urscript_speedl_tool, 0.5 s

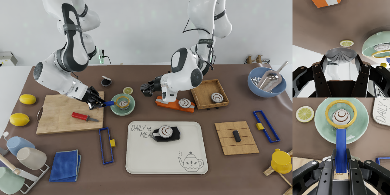R -218 801 536, 56 82 13, 23 -1 -97, 20. L 6 788 633, -57 70 42, -58 2 -82, 64. Camera 891, 1 81 58, 100 -1 0

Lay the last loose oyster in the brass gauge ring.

speedl(in_tool([0.000, 0.000, 0.000, 0.00, 0.00, 0.00]), a=5) # right
rq_move(254) # right
speedl(in_tool([-0.060, 0.100, 0.020, -0.18, 0.00, -0.18]), a=5) # left
rq_move(188) # left
